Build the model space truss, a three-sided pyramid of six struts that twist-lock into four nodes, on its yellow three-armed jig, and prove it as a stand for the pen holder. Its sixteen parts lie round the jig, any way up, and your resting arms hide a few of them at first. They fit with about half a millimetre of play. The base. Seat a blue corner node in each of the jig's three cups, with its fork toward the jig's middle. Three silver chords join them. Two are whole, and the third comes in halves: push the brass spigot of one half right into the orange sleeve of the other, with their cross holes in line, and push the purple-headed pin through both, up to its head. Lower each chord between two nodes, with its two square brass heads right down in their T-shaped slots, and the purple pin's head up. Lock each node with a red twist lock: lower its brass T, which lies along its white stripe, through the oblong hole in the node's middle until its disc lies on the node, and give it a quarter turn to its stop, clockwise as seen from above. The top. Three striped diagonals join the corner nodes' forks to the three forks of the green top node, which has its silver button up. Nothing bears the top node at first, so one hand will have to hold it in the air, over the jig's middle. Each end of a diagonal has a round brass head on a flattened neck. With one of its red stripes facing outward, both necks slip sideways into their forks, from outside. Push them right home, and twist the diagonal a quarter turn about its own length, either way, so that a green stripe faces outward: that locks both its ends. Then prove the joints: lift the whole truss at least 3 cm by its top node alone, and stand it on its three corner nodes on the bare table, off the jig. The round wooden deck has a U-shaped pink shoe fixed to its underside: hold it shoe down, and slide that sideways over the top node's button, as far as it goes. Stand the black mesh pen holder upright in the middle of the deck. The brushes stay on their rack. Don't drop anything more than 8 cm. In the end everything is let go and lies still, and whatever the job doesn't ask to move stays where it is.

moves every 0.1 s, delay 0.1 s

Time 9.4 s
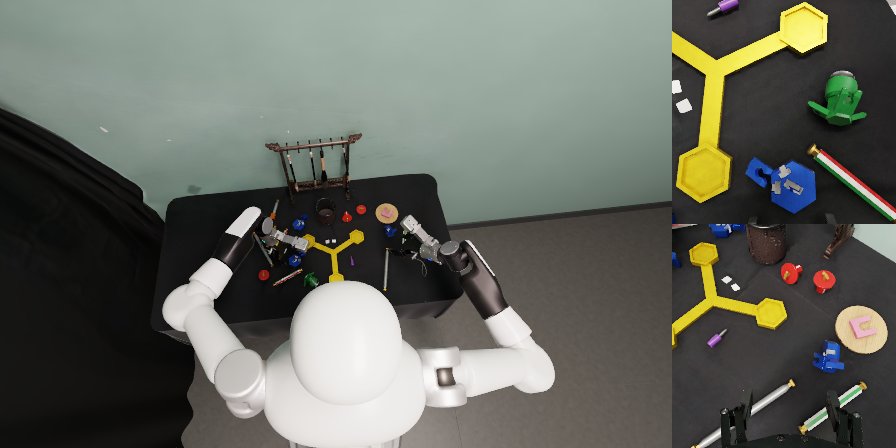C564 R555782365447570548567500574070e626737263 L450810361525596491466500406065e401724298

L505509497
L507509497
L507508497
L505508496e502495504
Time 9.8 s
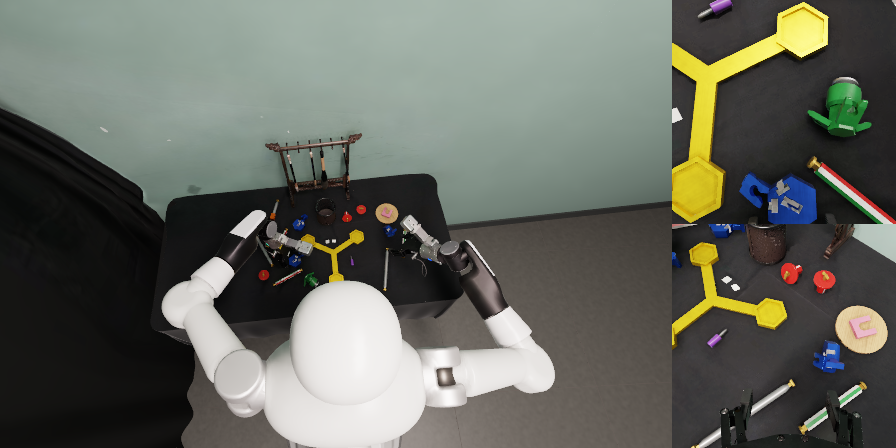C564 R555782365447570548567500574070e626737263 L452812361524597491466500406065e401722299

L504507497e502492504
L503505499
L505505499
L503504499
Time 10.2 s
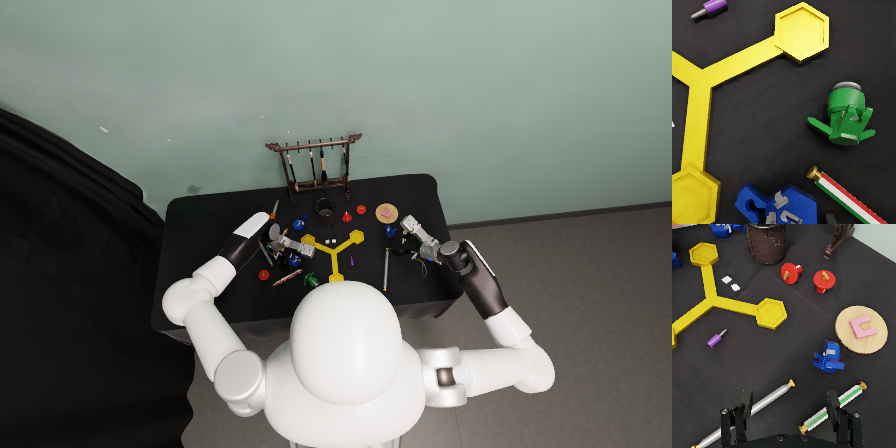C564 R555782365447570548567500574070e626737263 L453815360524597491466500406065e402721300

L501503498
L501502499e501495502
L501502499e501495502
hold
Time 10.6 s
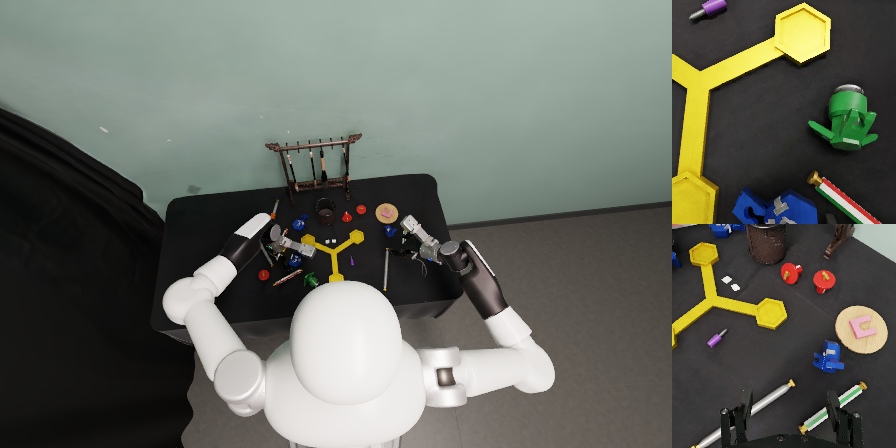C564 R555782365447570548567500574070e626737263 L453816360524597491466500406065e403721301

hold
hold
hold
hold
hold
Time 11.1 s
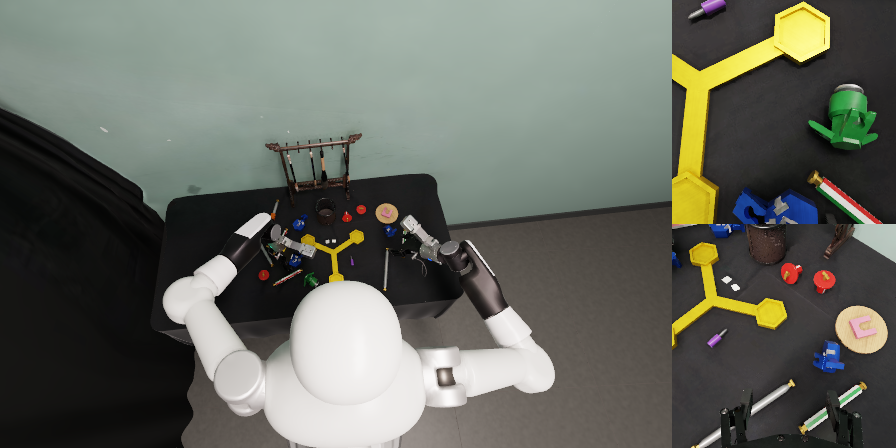C564 R555782365447570548567500574070e626737263 L454816360524597491466500406065e403721301

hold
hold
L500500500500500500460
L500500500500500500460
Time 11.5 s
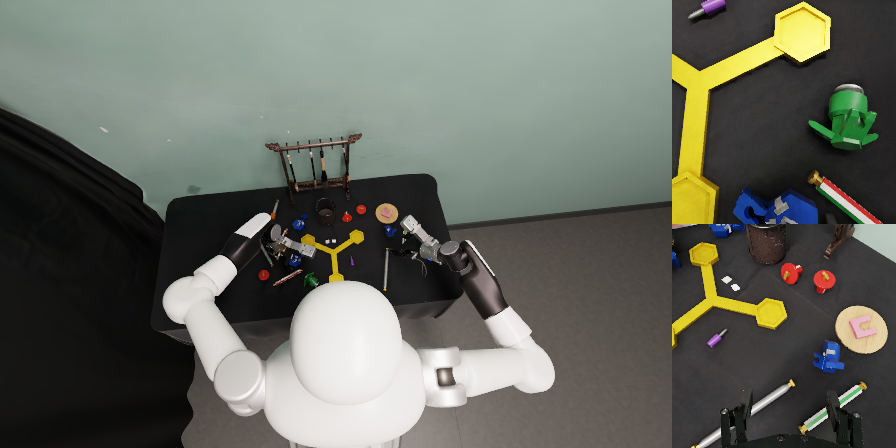C564 R555782365447570548567500574070e626737263 L454816360524597491466500406050e403721301

L500500500500500500460
L500500500500500500460
L500500500500500500460
L500500500500500500460
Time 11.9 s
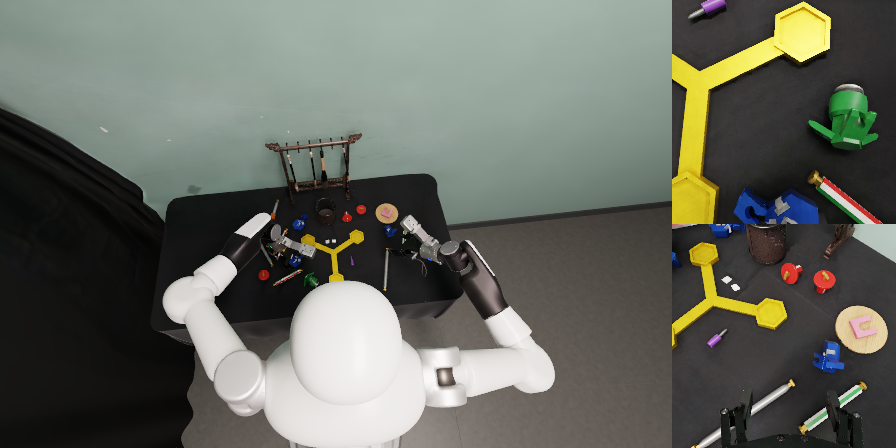C564 R555782365447570548567500574070e626737263 L454816360524597491466500406048e402720301

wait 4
L503481499500498500490
L505462497500496500490
L517462494501490499490
L526472489501484499490
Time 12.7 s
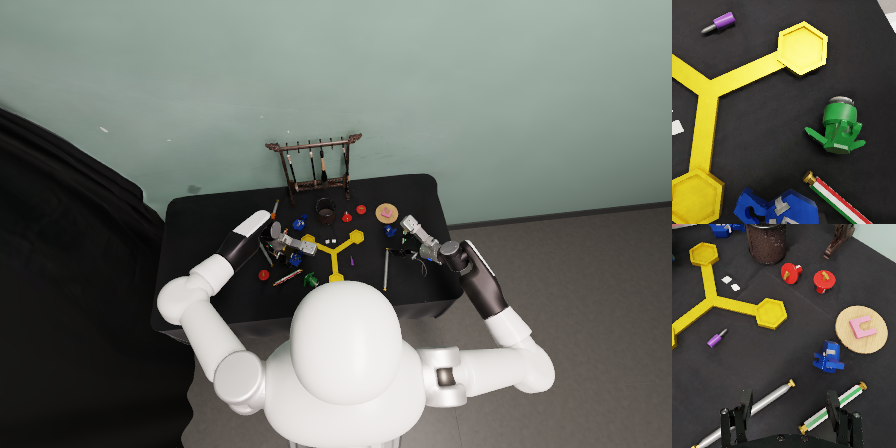C564 R555782365447570548567500574070e626737263 L456805358524597493474500403048e400717300

L530479483500483499490e493489496
L529480485501483500490e496490498
L516488490501491501490
L519491489500490499490
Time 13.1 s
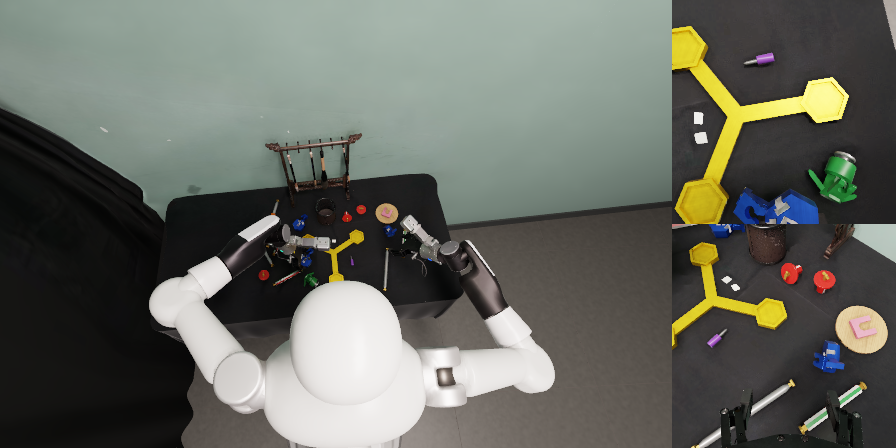C564 R555782365447570548567500574070e626737263 L468798352525597500499500400048e398715298

L525491488500483499490
L532496482500483499490
L532501481500484500490
L533509480499484499490
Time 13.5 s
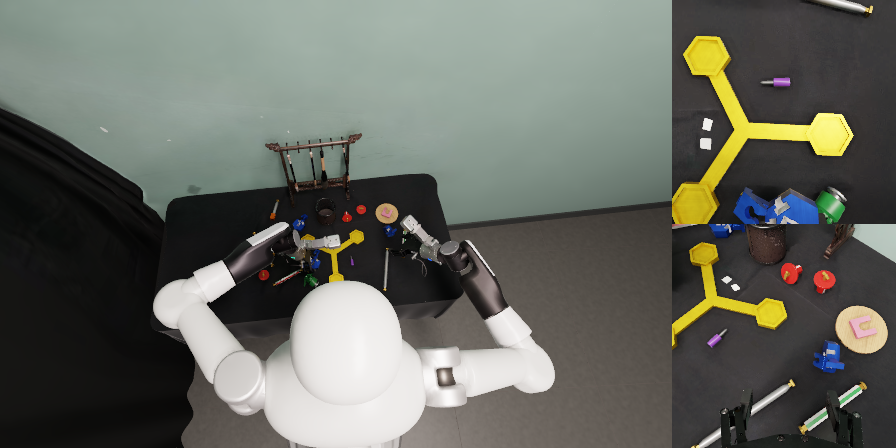C564 R555782365447570548567500574070e626737263 L479797348524597508526501403048e400720299

L533514481499483498490
L521510485499491499490
L516511489500489502490e511493511
L519512490500488501490
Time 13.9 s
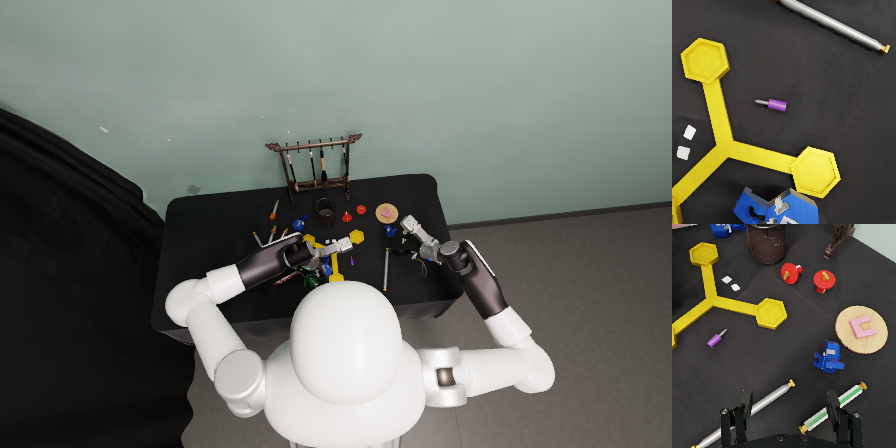C564 R555782365447570548567500574070e626737263 L488802343523597512544500410048e404725301

L519512488500490500490
L513507490499495499490
L509508493499497499490e505497505
L507509496500497500490e506491507
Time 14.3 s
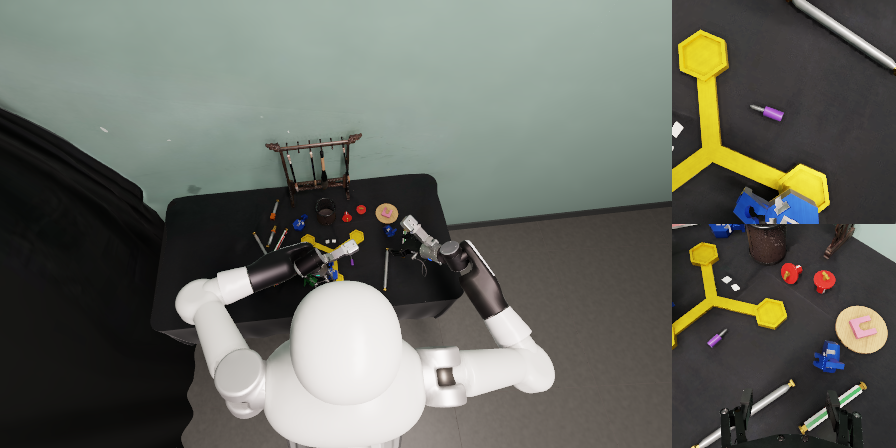C564 R555782365447570548567500574070e626737263 L493806340523597513552499414048e408728302

L504509498501497501490
L505507499
L505507496500498500490e505492506
L504507497500497500490e506486508
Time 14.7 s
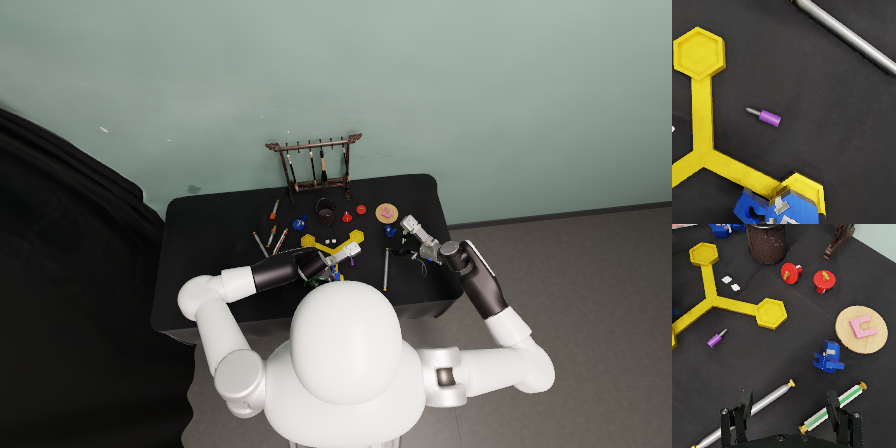C564 R555782365447570548567500574070e626737263 L495809338522597514555499417048e410726304

L502505500
L503505499500498500490
L503504498
L502503498e504492505
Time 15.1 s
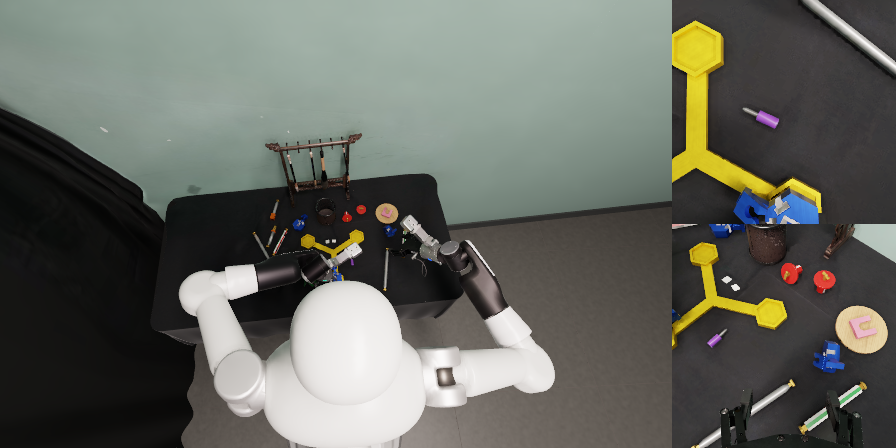C564 R555782365447570548567500574070e626737263 L496812338522597515557500418048e411723306

Le503490505
L499499502
hold
hold
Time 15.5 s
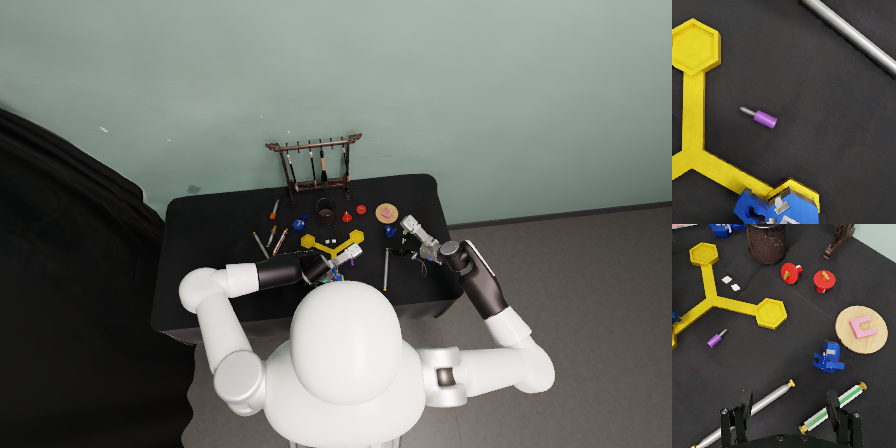C564 R555782365447570548567500574070e626737263 L496812338521597515557500418048e412722307

hold
L501500500
L501502500499500501490
L500503500
L500504500e504490505
L499505499e504488505
L498503501
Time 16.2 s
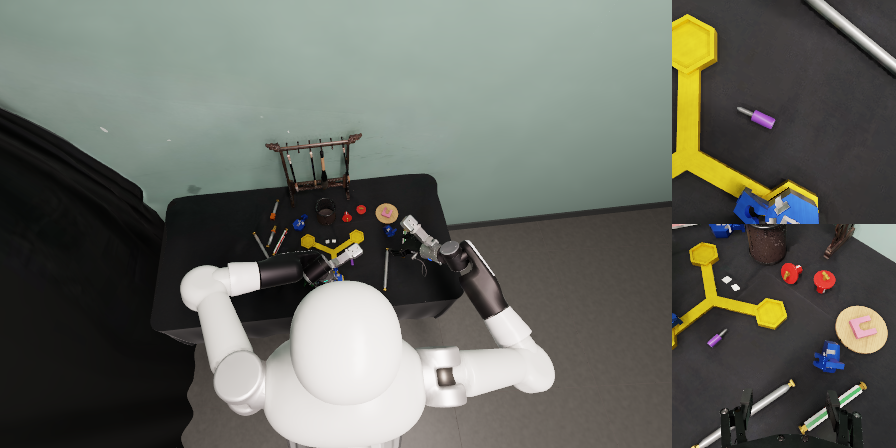C564 R555782365447570548567500574070e626737263 L496813338521597514557499418048e413720308

L499502500
hold
hold
hold
R500500502502495493465 L500501500500500500514
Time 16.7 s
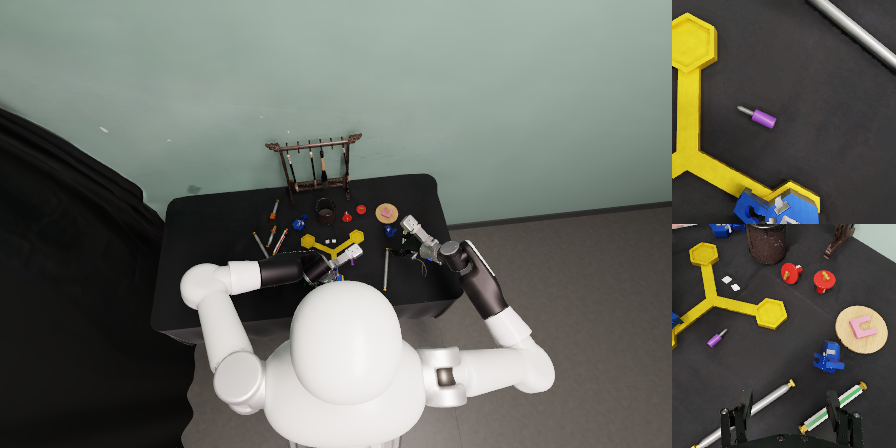C564 R555782365447570548567500574070e626736264 L496814338521597514557499418048e414719309

R500500505504491487465 L500501500500500500509
R499498507506489485476 L498486498500500500507
R498497507506488485493 L496472496
R498497506506488486500 L488466503502499498500e482473495
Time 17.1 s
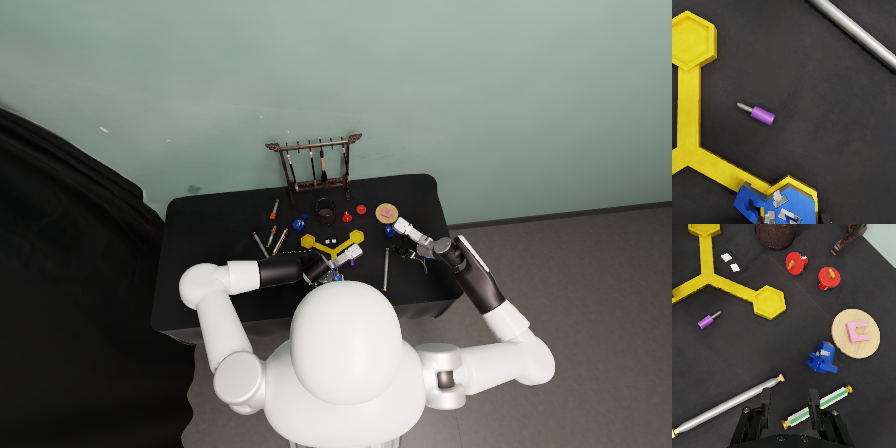C564 R555783367456578546551479584035e625734270 L495807337521597514558499418056e410715307

R498497507506489486500 L480470507504499496500e474473489
R498499506505490486500 L471479512505498495500
R497498506505490488500 L468486512505496494500
R497498504504492492500 L473492509503496496500
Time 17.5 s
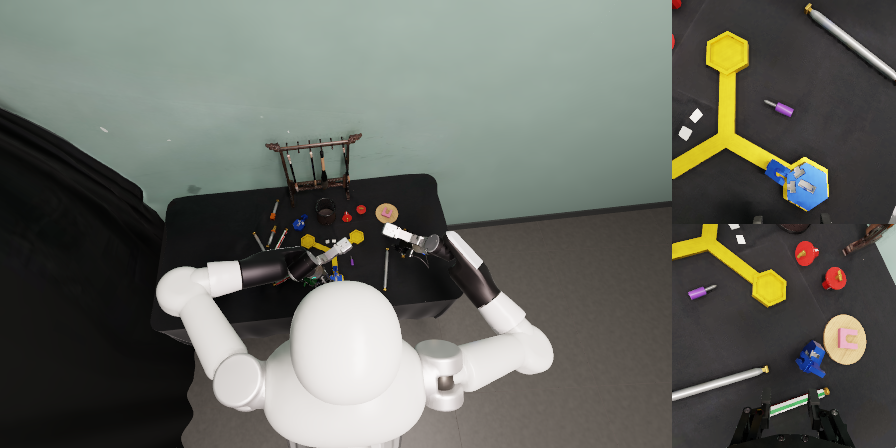C564 R555783369465582546533465588035e624732275 L484799341527594521560500420056e399709300

R498499504503493491500 L474492508503497496500
R498502504504491488500 L471489511505497494500
R496500504504493492500 L474492509504497496500
R497501504503493492500 L474492508504497496500
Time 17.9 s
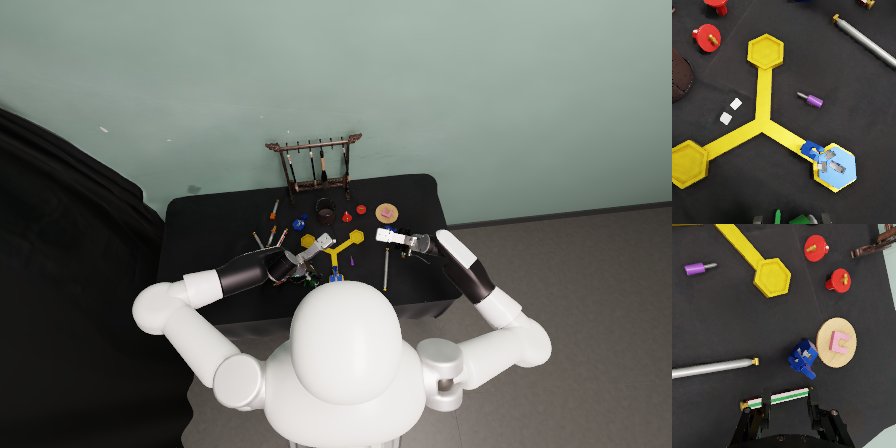C564 R555783370471583547520457588035e623732278 L475796345531591527563501422056e390707291

R498503504504491488500 L472490510505497494500
R497503504503493491500 L474492509503496495500
R497503503503492492500 L474492508503496496500
R499505505504491489500 L471489511505497495500
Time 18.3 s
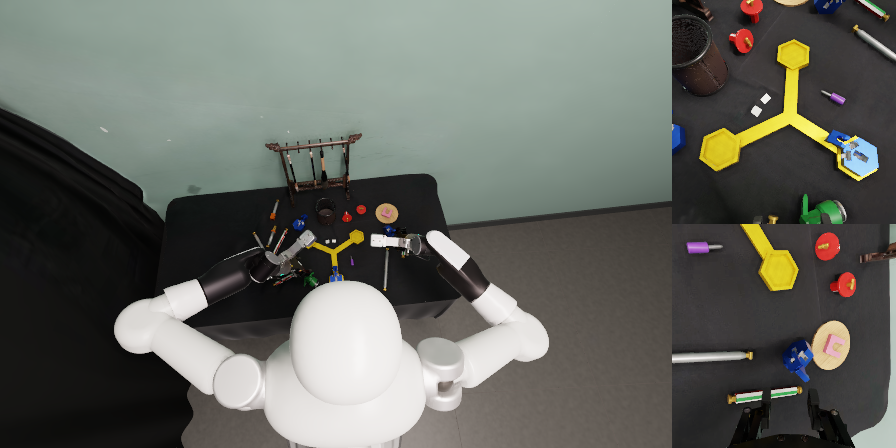C564 R554785372477585548502451587035e622731282 L465793348537587534566501425056e384706281

R499505504503493491500 L474492509504497496500
R497505504503493491500 L473492509504496495500
R499507505504491489500 L470490511504496494500
R498506503503493491500 L472492510503496496500
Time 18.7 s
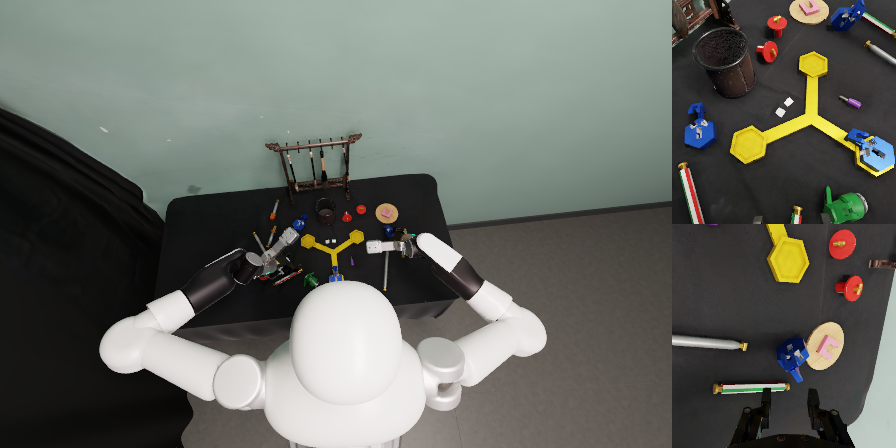C564 R554787373485585551482447583035e621731285 L453788353542581541569501428056e379705270

R500506503503494491500 L473492511504497496500
R498507504504492490500 L472491511505497495500
R497507503503492491500 L473492510504496496500
R498506503502494492500 L478493508503497496500
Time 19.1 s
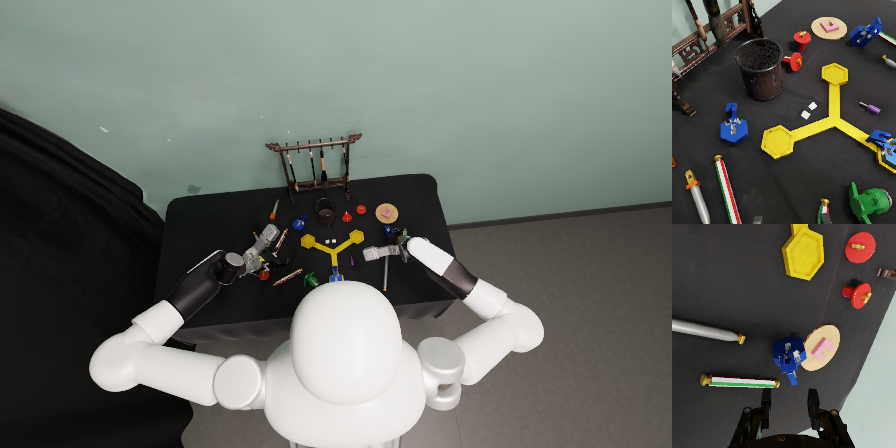C564 R554789374490584554468446578035e619731287 L444785356545576547571501430056e376705263

R500505503502495493500 L481494507503498497500
R499504502502496495500 L482496506502498498500
R500504502502497496500 L486496505502498498500
R499503502501497496500 L488496505502498498500
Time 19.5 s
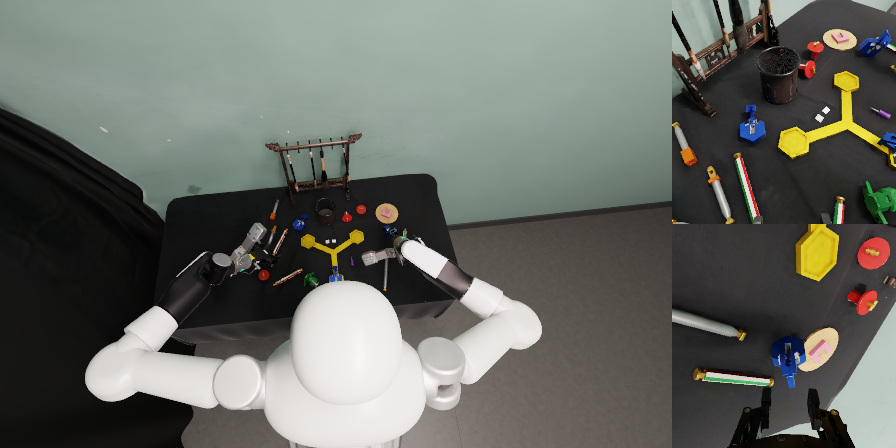C564 R554791375494582556458447573035e618731288 L437783359547571551573500432056e376704259

R499502501501497497500 L491498503
R500502502e500494503 L493499502501499499500
R500504503502496495500e499494505 L496499501
R501504505503494491500 L498500499
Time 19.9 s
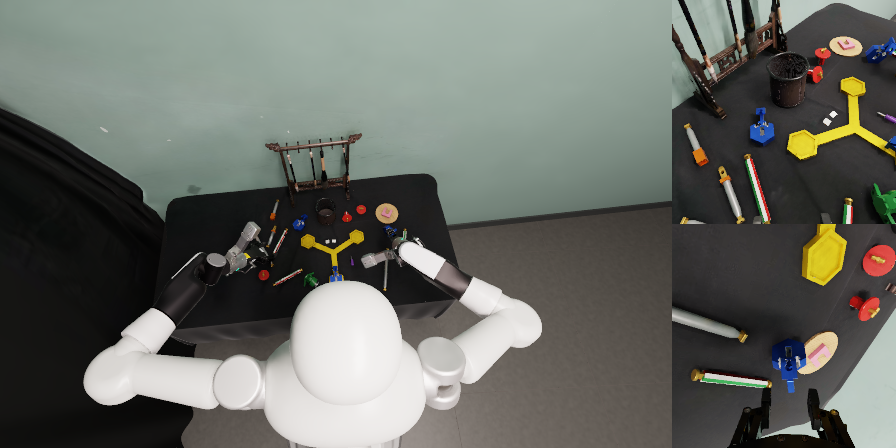C564 R554792376495581558453447570035e618731289 L435782360548570553574500433056e375704257

R499506503503493491500 L499501499
R499505502502495494500
R500503501501499497500
hold
